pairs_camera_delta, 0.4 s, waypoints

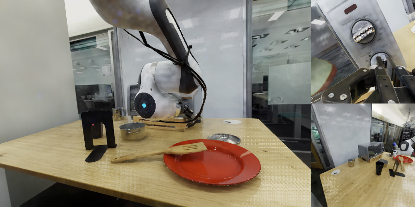R 132 19 710, 48 3 88, 76 49 -43, 12. Camera 246, -7 -99 -13

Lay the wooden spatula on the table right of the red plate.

position x=-2 y=+6 z=+5 rotation rx=+0.1 ry=-0.9 rz=+1.8 grip=+18
